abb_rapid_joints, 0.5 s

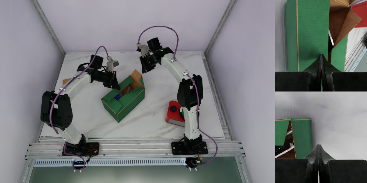R joints 23 123 115 -49 -21 -8, 448 -51 160, 32 53 -78, 65 -72 -22, 0. L joints -16 96 73 -36 40 0, 327 98 160, 20 -73 -65, -54 -64 55, 0. Camera -184 -6 960, 51 -1 -86, -1 -100 0
T_ROB_R: MoveAbsJ [23.1,122.9,115.3,-49.3,-21.0,-8.1], vmax, fine, tool0;
T_ROB_R: g_MoveTo 0.0;
T_ROB_L: MoveAbsJ [-16.2,95.7,72.8,-35.7,40.3,0.4], vmax, fine, tool0;
T_ROB_L: g_MoveTo 0.0;

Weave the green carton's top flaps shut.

T_ROB_L: MoveAbsJ [-16.9,96.7,72.0,-34.6,38.3,0.3], vmax, fine, tool0;
T_ROB_L: g_MoveTo 0.4;
